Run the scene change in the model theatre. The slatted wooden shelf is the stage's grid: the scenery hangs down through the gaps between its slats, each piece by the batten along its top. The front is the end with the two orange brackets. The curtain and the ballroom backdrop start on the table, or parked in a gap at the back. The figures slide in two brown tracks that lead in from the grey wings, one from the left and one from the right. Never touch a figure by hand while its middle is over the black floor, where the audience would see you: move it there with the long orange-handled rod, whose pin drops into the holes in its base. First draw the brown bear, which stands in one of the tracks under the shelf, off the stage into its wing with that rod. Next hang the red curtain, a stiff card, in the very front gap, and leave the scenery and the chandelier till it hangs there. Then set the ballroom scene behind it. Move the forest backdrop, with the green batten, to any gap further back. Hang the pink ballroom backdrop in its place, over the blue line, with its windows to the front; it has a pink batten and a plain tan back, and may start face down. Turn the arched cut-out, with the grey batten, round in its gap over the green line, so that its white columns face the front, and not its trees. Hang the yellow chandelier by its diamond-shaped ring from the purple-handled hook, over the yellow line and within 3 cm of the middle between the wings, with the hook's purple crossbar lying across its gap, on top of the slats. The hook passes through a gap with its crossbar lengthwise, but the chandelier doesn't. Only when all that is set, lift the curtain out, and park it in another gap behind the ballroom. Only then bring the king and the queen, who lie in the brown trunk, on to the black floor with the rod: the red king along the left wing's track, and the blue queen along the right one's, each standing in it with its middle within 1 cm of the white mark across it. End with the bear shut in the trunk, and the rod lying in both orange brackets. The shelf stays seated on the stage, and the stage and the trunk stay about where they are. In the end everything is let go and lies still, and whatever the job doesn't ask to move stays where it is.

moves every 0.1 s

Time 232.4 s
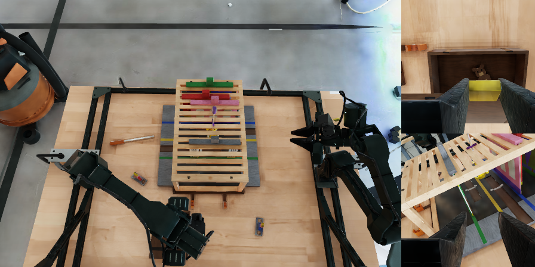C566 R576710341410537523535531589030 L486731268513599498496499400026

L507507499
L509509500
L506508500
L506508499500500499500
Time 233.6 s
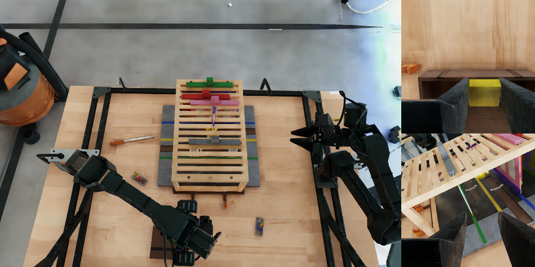C566 R576710341410537523535531589030 L492741267516599498496499400026

L504507500500500499500
L504509500
L503510500
L502510500
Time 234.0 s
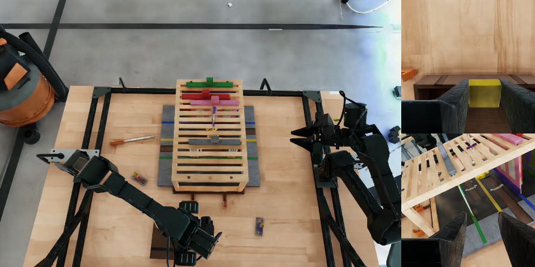C566 R576710341410537523535531589030 L494745267517599498496499400026

L502509500500500499500
L503508501
L502507500
L501507500
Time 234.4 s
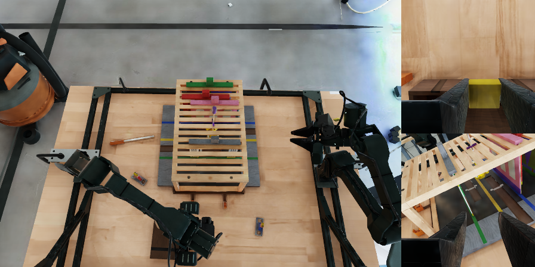C566 R576710341410537523535531589030 L494748267518598498496499400026

L500506500
L500506500500500499500
L501506500
L501506500
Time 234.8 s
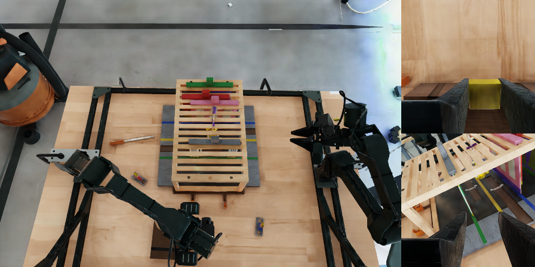C566 R576710341410537523535531589030 L495750267519598498496499400026

L500504500
L500503501
L500503501
L500505500500500502500
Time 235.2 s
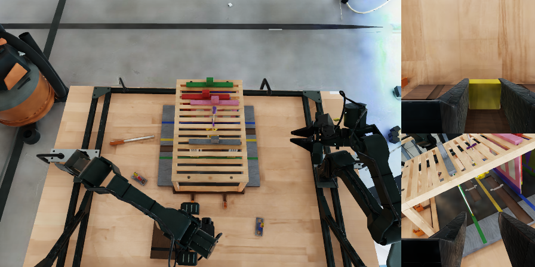C566 R576710341410537523535531589030 L495752267519598498496499400026

L500506501
L500505500500500502500
L499505500500500502500
L500505500500500503500
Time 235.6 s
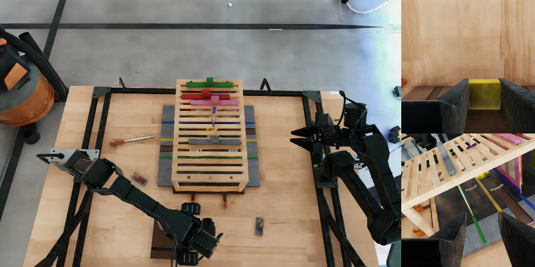C566 R576710341410537523535531589030 L495753267516599498496499400026

L500504500
L500502499
L499502500
L499502500
L500503500
L500502500
L499502501
hold
L500502501
L499503500
L500502501
L499502500
L500502500
L500502500
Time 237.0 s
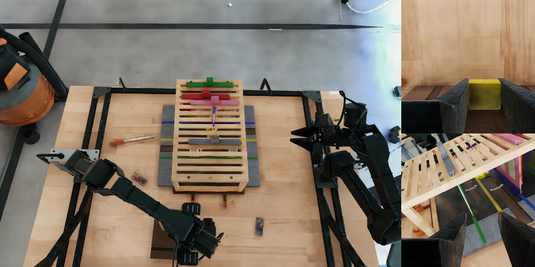C566 R576710341410537523535531589030 L495753267515599498496499400026

L500502500500500500514
L499501500500500500510
L499501500500500500506
L501498501
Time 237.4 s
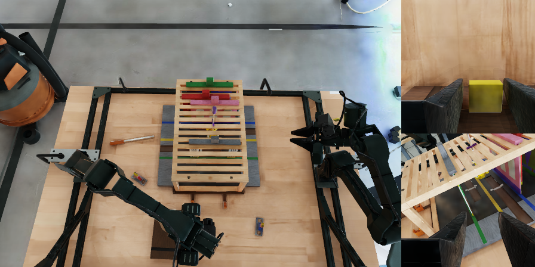C566 R576710341410537523535531589030 L494755267514599498496499400036

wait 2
L499494500
L498488500
L498485500
L499489500
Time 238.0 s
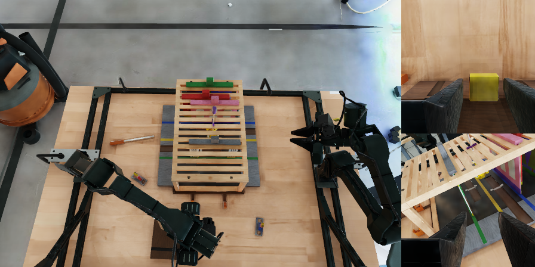C566 R576710341410537523535531589030 L494751267514599498496498400036

L500495500
hold
hold
hold
L497497501500502500500
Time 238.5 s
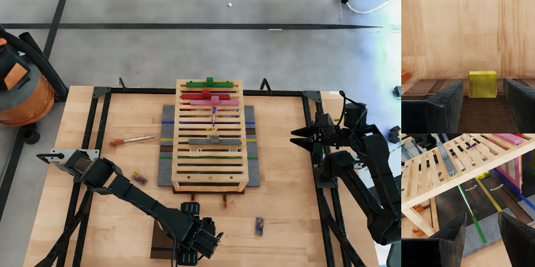C566 R576710341410537523535531589030 L494750267514599498496498400036

L490490506501505500500
L480482511501509500500
L470476516501513499500
L462475520501516499500
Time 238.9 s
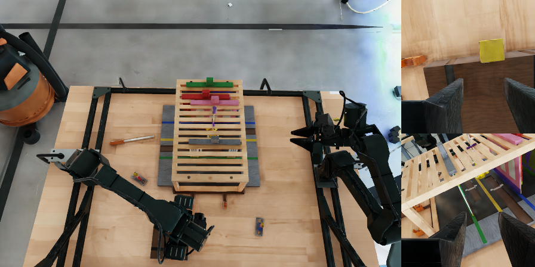C566 R576710341410537523535531589030 L485742272515599497483500402036

L457477523501517499500
L456482523501517499500
L460488521501515499500
L468492518501512499500
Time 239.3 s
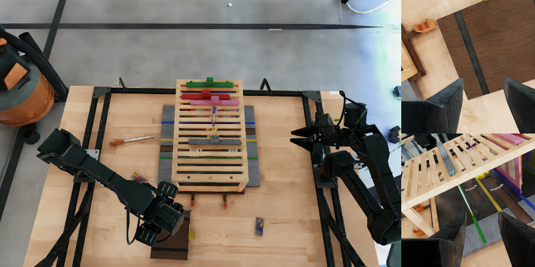C566 R576710341410537523535531589030 L471735280515599495463501407036

L480496511500508499500
L492499504500504499500
hold
hold
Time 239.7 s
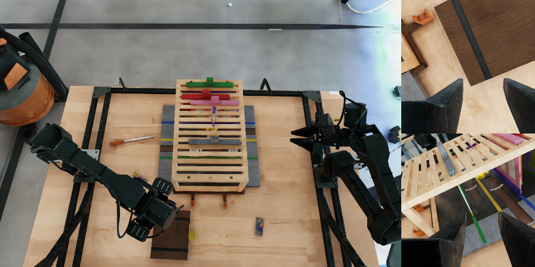C566 R576710341410537523535531589030 L466733283516599494457501410036

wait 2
L499500504499500500500
L496498513498500500500
L493497526495500499500
L488497537493501498500
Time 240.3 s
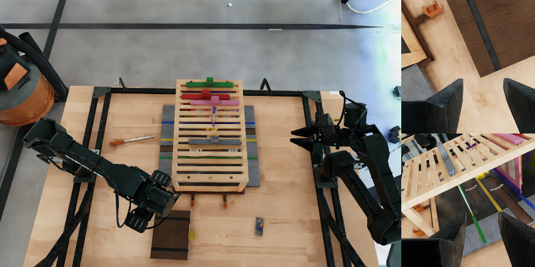C566 R576710341410537523535531589030 L464732290516598489457497410036

L483498544492501496500
L476500546492501494500
L471505546492501491500
L467510541492502489500
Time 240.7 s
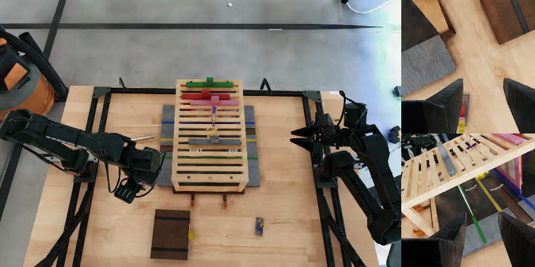C566 R576710341410537523535531589030 L454733309525594477456490411036

L467515535493502487500
L469518528495502487500
L473521522498501486500
L477522515499501487500
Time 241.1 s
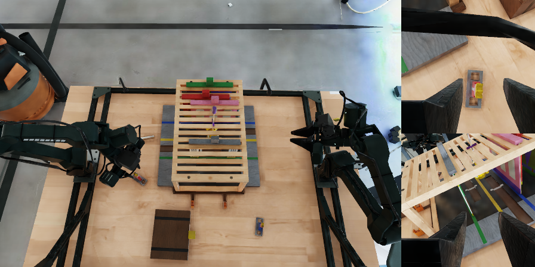C566 R576710341410537523535531589030 L442740319541586470453492412036

L482520511500501489500
L488515507501501491500
L493509504501500494500
L498504501
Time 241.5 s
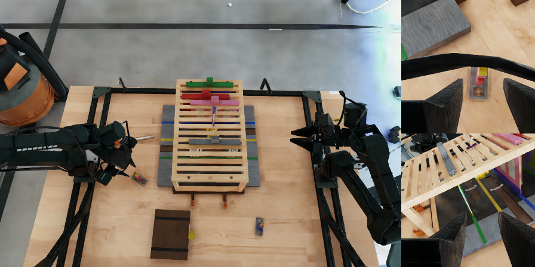C566 R576710341410537523535531589030 L438745322550581470451498413036

hold
hold
hold
hold
L502504499500502500494
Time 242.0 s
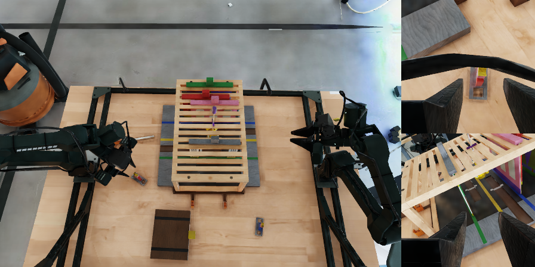C566 R576710341410537523535531589030 L438745322551581470451498413035

L504508497500503500494
L506509496500504500500
L505507497500503500500
L504506498500503500500
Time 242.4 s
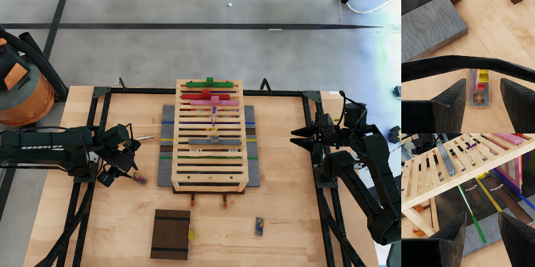C566 R576710341410537523535531589030 L440748321549581468447498415031

L504506498
L504506497
L503506497
L502505498
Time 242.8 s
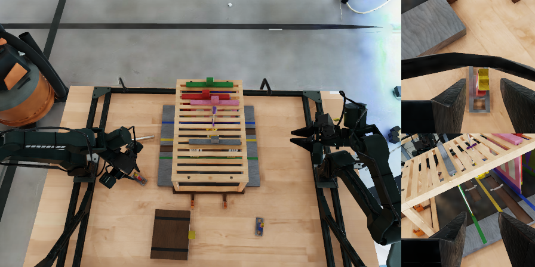C566 R576710341410537523535531589030 L441751319549581467446498416031

L503504499
L503504499
L503504499
L502504498
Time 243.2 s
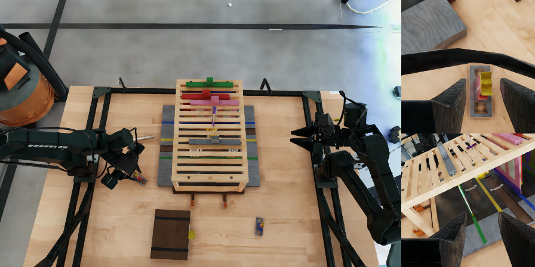C566 R576710341410537523535531589030 L442752319549581467446498416031

L502504498
L501503499
L501501500500500500469
L500501500500500500469
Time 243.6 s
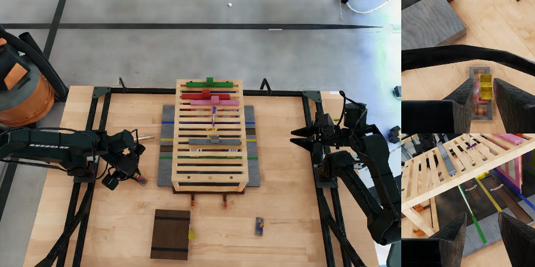C566 R576710341410537523535531589030 L443753319549581467446498416013

L500500500500500500482
L500500500500500501493
L500500500500500500493
L500500500500500500493
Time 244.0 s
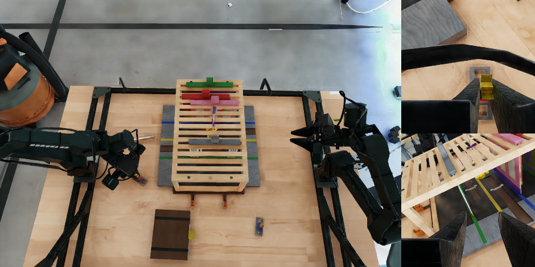C566 R576710341410537523535531589030 L443753319549581467446498416008

L500495500
L500490500
L500492500
L500497500
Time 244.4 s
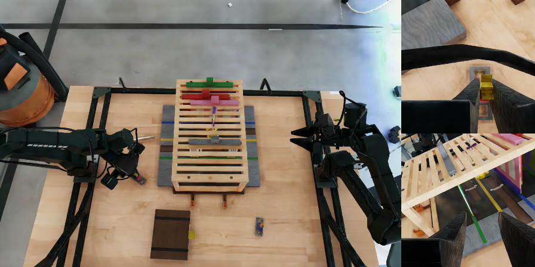C566 R576710341410537523535531589030 L443751319548581467446498416008

hold
hold
hold
L513494512502495498493
L534482536506485493493
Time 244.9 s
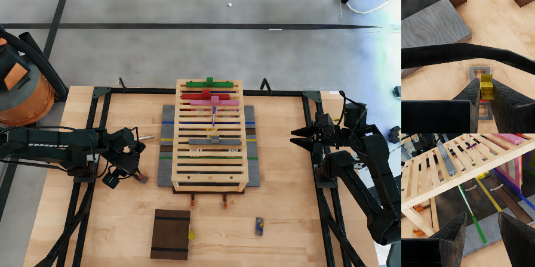C566 R576710341410537523535531589030 L446749322551581471450500413008

L539478544507483492493
L522487526504490495493
L506497506
hold
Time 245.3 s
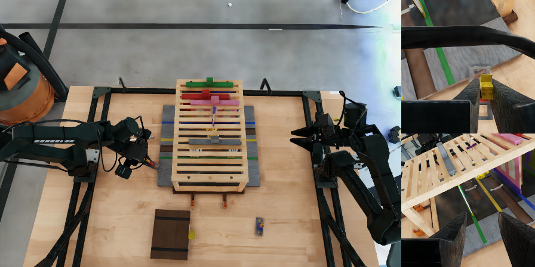C566 R576710341410537523535531589030 L454745331559578482461508408008

hold
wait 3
L504499505500496501493
L515498518497488502493
L529497534495479503493
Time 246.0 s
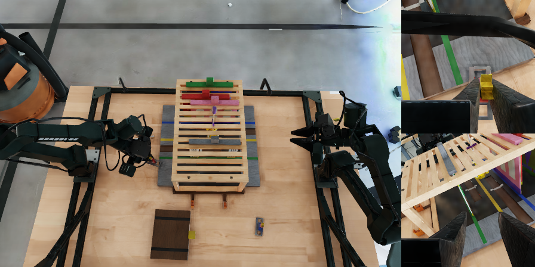C566 R576710341410537523535531589030 L458745335559580486471505404008

L535499544494474503493
L532502543494476502493
L521505531496483501493
L509502514498493500493
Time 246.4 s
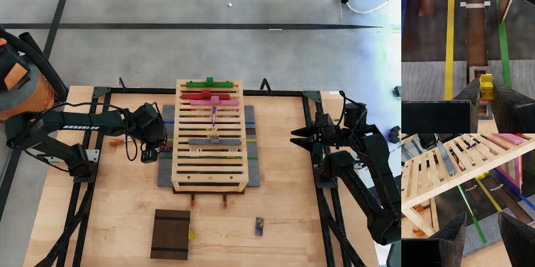C566 R576710341410537523535531589030 L469746349559581498499498400008

L502500503
hold
hold
hold
L500502500500500501493
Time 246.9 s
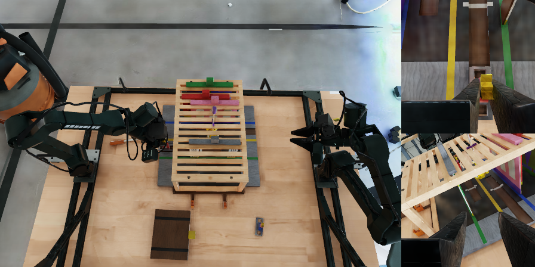C566 R576710341410537523535531589030 L469746350559581498500498400008

L502503501
L501504500500500502493
L500504500
L500504501
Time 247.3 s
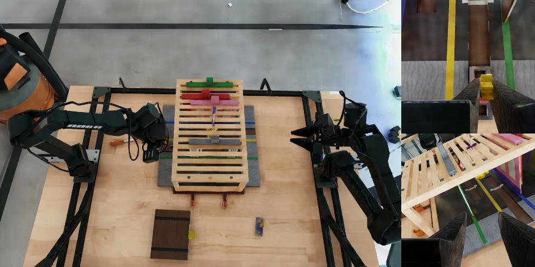C566 R576710341410537523535531589030 L469748350557582498500498400008

L500505500
L500505500
L500505500
L499505500
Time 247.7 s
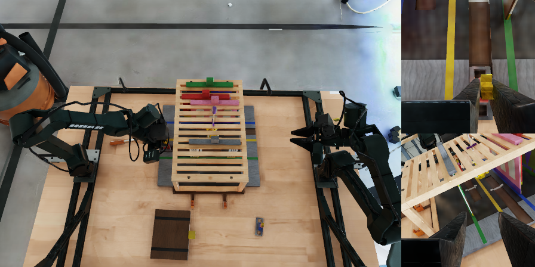C566 R576710341410537523535531589030 L469749350557582498500498400008

L499502500500500501523
L500500500500500501523
L500501500500500501518
hold
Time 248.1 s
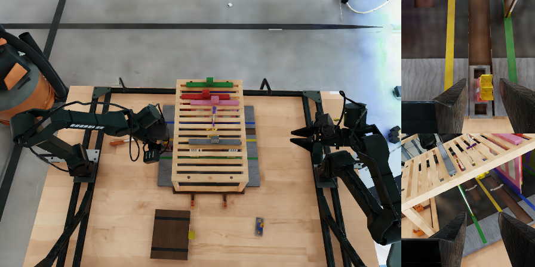C566 R576710341410537523535531589030 L469750350557582498500498400029

hold
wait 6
L496495500
L493490500
L491488500
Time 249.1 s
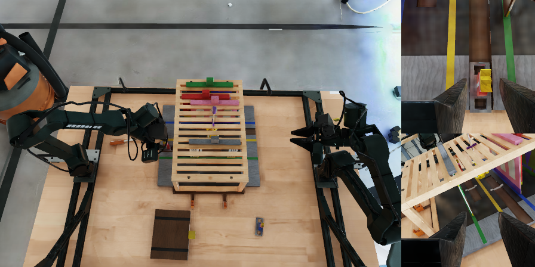C566 R576710341410537523535531589030 L467748350556583498500498400029

L494491500
L494490500
L493489500
L492486500
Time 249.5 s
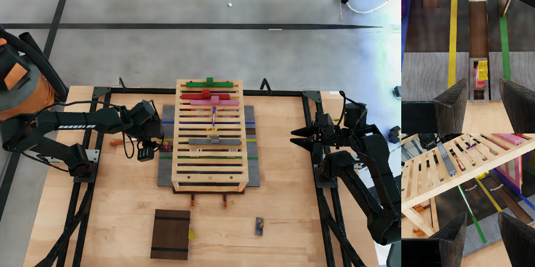C566 R576710341410537523535531589030 L465743350556583498500498400029

L494490500
L498495499
hold
hold
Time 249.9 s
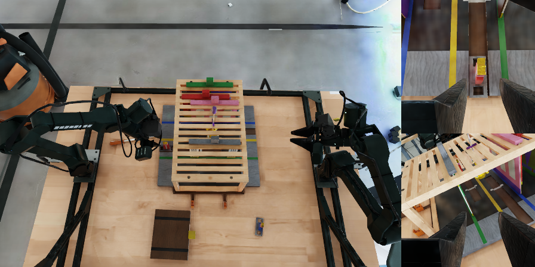C566 R576710341410537523535531589030 L464742350556583498500498400029

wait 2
R499500499501499500500
R497501497501496499500
R495503494500492497500
R493504491500489496500
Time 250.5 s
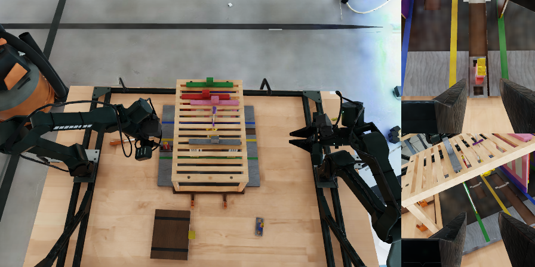C566 R575711339409539516529530591030 L464742350556583498500498400029

R490505488502485495500
R488507485502482494500
R487509481503479493500
R487511477503476492500
